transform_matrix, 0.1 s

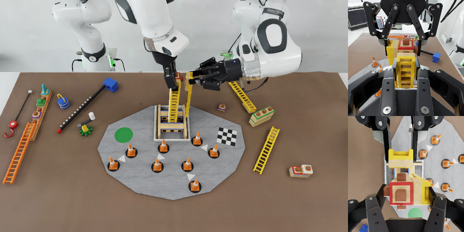R 457 -6 268, 1 26 -97, 100 0 1, 68. L 450 53 282, 0 -97 -25, -100 0 1, 31. Camera 1055 -45 890, -59 4 -81, 3 100 3
right matrix: 0.001 1.000 0.007 0.457 0.966 -0.003 0.258 -0.006 0.258 0.006 -0.966 0.268; gripper: 0.068
left matrix: 0.010 -1.000 0.001 0.450 -0.255 -0.003 -0.967 0.053 0.967 0.009 -0.255 0.282; gripper: 0.031

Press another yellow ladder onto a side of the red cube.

right matrix: 0.003 1.000 0.006 0.457 0.966 -0.004 0.258 -0.007 0.258 0.005 -0.966 0.268; gripper: 0.064
left matrix: 0.007 -1.000 0.000 0.451 -0.255 -0.002 -0.967 0.053 0.967 0.007 -0.255 0.282; gripper: 0.000
